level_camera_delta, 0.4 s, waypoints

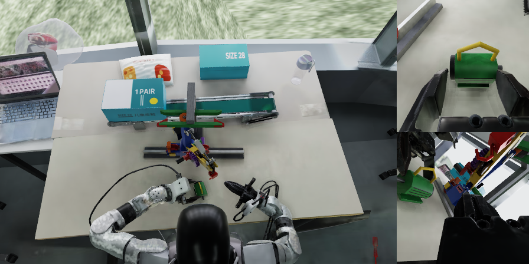R 87 972 281, -87 -20 45, 42 -76 49, 0. L -25 1021 270, 81 52 28, 32 1 -95, 54. Camera 1063, -1 90 45, 100 2 0

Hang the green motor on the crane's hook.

R500500500501500499500 L502503497499499500459
